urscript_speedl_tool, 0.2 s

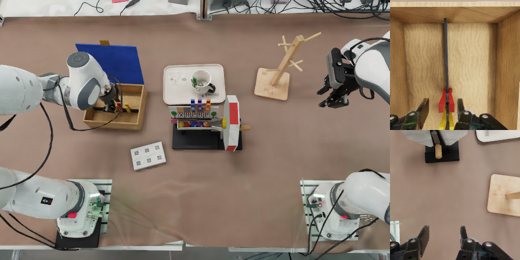R 437 741 370, -22 97 -5, 8 7 99, 45. L -368 959 451, 1 100 1, 8 -1 100, 41. Camera 1046, -1 95 32, 100 1 0

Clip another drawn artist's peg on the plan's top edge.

speedl(in_tool([0.000, 0.000, 0.000, 0.00, 0.00, 0.00]), a=5) # right
rq_move(121) # right
speedl(in_tool([0.000, 0.002, -0.002, 0.00, 0.00, 0.00]), a=5) # left
rq_move(131) # left
